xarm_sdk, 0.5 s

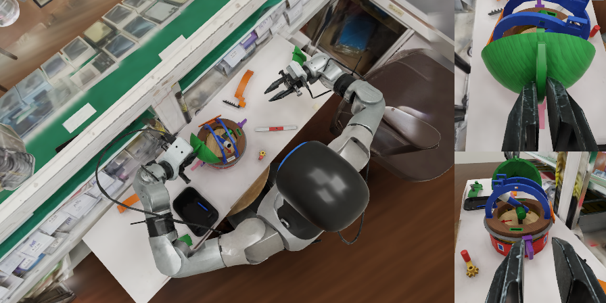R 263 -180 159, 22 96 -17, 98 -22 0, 20. L 281 104 159, 2 -77 -64, -100 -4 2, 6. Camera 82 155 919, 18 -16 -97, -67 -74 0
right.set_servo_cartesian([263.5, -180.4, 158.7, 179.1, -80.1, 78.3])
right.set_gripper_position(210)
left.set_servo_cartesian([280.5, 104.1, 159.4, 177.9, -49.9, -85.8])
left.set_gripper_position(61)

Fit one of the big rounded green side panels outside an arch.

right.set_servo_cartesian([263.6, -180.2, 158.8, 179.0, -80.2, 78.4])
right.set_gripper_position(206)
left.set_servo_cartesian([290.7, 81.8, 142.9, 180.7, -56.0, -104.3])
left.set_gripper_position(0)
